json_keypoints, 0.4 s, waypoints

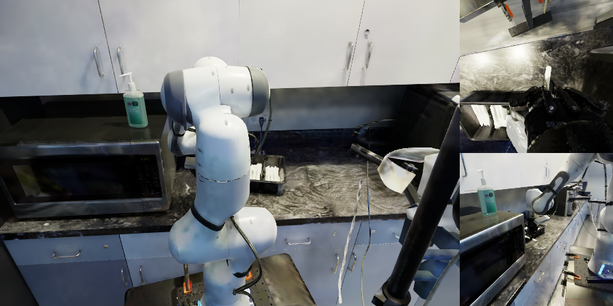R 479 -46 111, 5 -1 -100, 36 93 1, 14. Camera -465 112 818, 83 -23 -50, -26 -96 0
{"arm": {"points": [472.5, -44.9, 230.7, 472.3, -61.5, 110.6, 484.7, -29.8, 111.1]}}

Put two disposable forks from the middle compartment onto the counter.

{"arm": {"points": [448.4, 8.3, 169.4, 451.9, -4.3, 49.7, 459.6, 14.2, 49.6]}}
